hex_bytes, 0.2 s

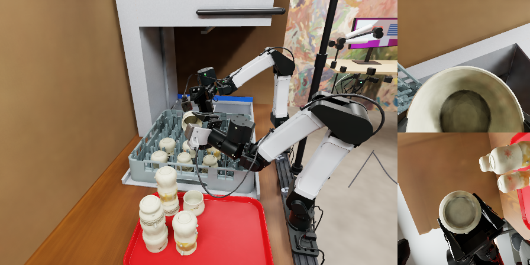R -14 348 788, -34 11 -94, 27 96 1, 90. L -28 346 675, -73 -17 66, 33 -93 13, 67. Camera 624, -1 49 87, 100 2 0

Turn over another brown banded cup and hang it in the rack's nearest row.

8008008008008008000A47F37FA8048057FF7D7BB7
